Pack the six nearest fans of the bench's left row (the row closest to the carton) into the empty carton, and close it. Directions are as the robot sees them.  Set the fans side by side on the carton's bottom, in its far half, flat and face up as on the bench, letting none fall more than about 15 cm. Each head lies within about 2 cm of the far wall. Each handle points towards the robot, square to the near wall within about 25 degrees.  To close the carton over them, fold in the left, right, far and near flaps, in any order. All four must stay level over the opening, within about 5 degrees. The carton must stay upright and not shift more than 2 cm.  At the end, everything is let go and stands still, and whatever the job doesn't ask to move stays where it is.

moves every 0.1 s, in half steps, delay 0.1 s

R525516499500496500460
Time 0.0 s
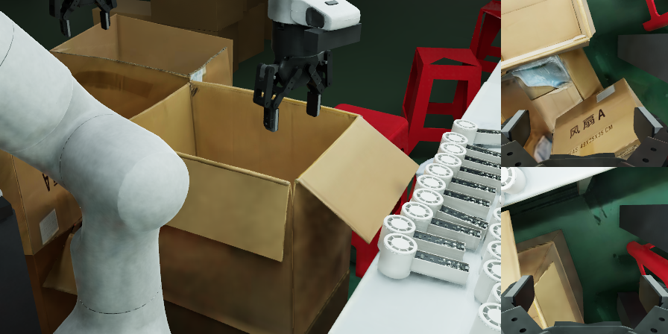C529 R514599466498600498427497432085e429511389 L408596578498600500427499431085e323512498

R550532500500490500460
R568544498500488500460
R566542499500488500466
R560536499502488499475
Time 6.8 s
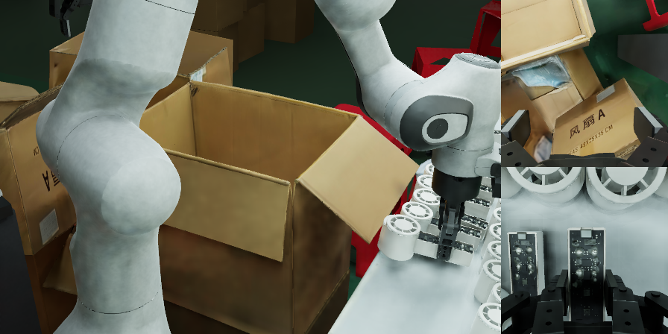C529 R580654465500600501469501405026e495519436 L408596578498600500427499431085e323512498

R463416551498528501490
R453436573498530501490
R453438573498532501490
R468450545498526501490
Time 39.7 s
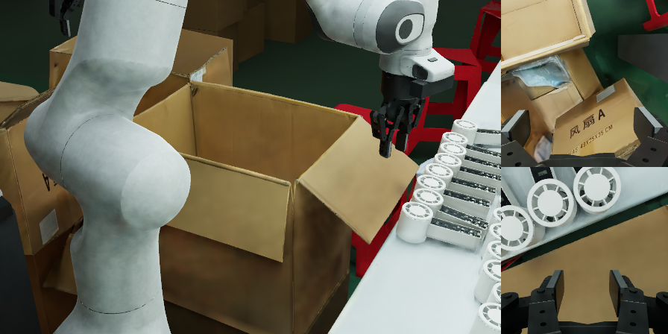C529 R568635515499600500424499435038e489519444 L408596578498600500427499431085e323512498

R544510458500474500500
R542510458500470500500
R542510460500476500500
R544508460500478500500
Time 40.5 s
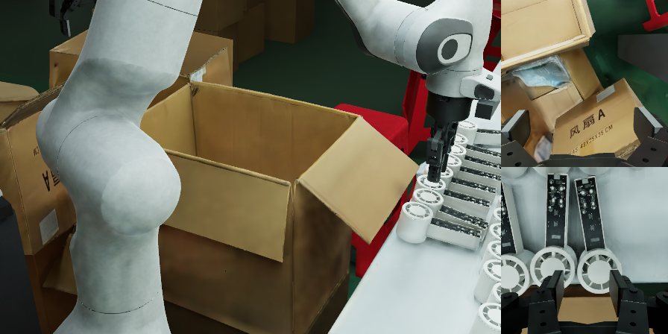C529 R585638497500600500452500412038e496521440 L408596578498600500427499431085e323512498

R517506488500488500500
R520504482500490500500
R516504485500492500500
R510502491500494500500
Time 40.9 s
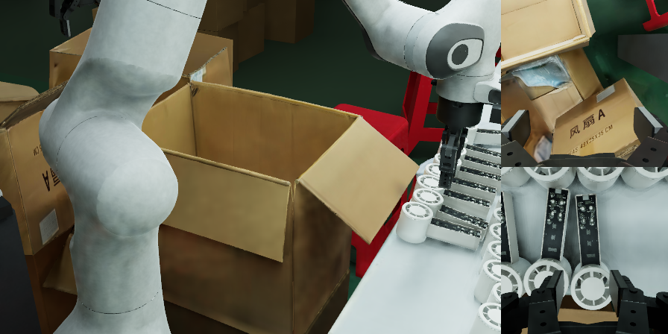C529 R588639494500600500459500409038e498522439 L408596578498600500427499431085e323512498

R510504493500494500500
R512504490500494500500
R512504490500494500500
R508502493500494500500
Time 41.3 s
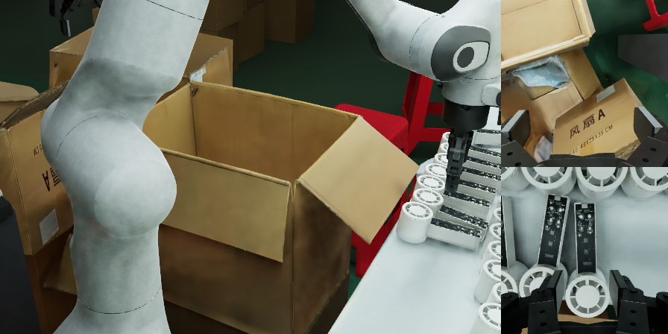C529 R590640492499600500462500407038e499522439 L408596578498600500427499431085e323512498

R506500498
hold
hold
hold
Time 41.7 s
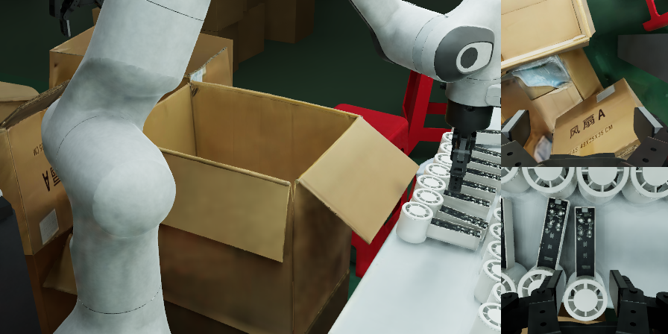C529 R591640492499600500464500407038e499523438 L408596578498600500427499431085e323512498

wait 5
R496530501499504498500
R492560500499506498500
R490582501500506500500
R494566502
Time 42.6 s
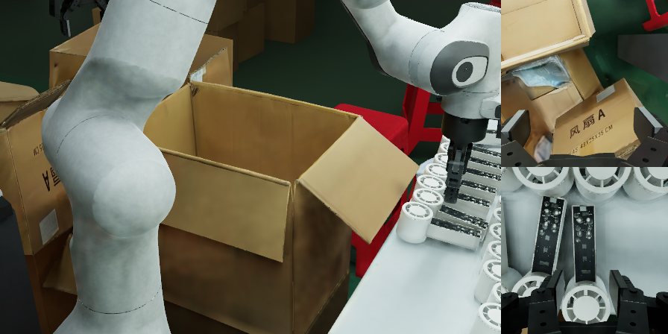C529 R590648492500600500462500408038e501525440 L408596578498600500427499431085e323512498

R501546502
R501538502
R500542500
R501526502
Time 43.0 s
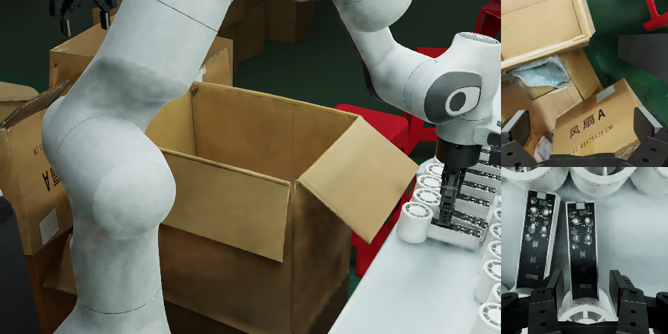C529 R589659492499600500461500408038e505529442 L408596578498600500427499431085e323512498

R501514502
R501510502
R501518496500506500500
R502522493500512500500
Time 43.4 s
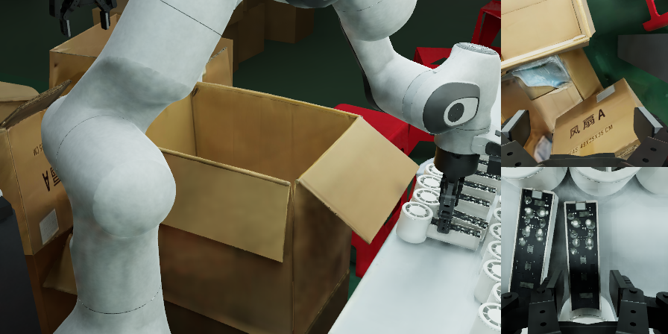C529 R589662492500600500460500408038e507531443 L408596578498600500427499431085e323512498

R504514493500512500500
R503510495500508500500
R503510495500508500500
R502512493500510500500
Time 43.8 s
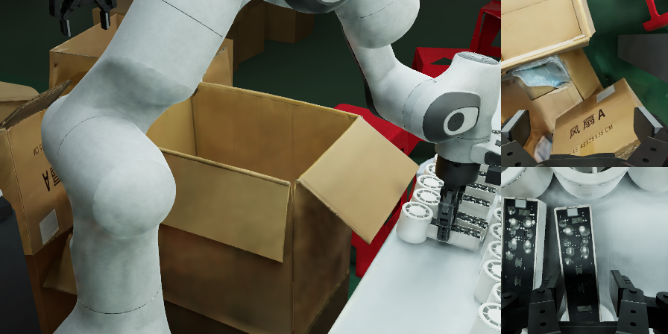C529 R590666490499600500453500412038e508533444 L408596578498600500427499431085e323512498

R502512493499510498500
R501506496499506498462
R499502498500502500462
R499498498500500500465
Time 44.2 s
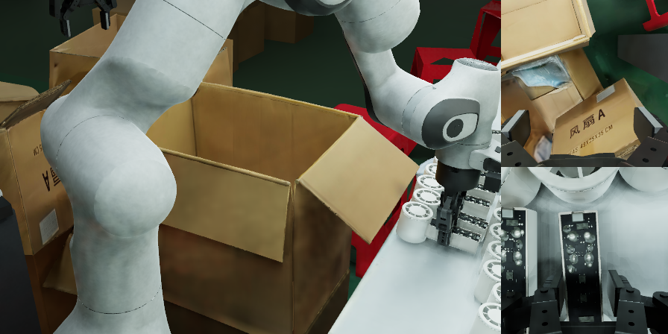C529 R590668490500600500449500414030e508534444 L408596578498600500427499431085e323512498

R499498498500500500473
R500498500500500500473
R500498500500500500473
hold
hold
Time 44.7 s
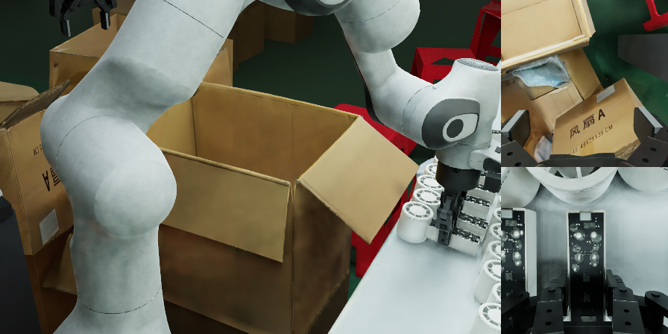C529 R590668489500600500448500414026e508534444 L408596578498600500427499431085e323512498

hold
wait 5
R499474498
R497446497
R494404500
